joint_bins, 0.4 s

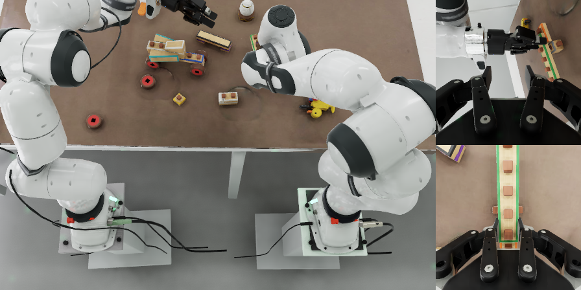R joints -29 -14 58 -144 12 148 12, 445 -166 60, 22 4 -97, 17 -99 0, 31. L joints -8 24 -13 -99 -69 92 -139, 513 3 207, -41 -88 -24, 23 15 -96, 51. Camera -275 -21 1153, 36 0 -93, 1 -100 0

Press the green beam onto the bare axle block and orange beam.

128 129 128 128 127 129 129 0 128 128 128 128 128 128 128 148
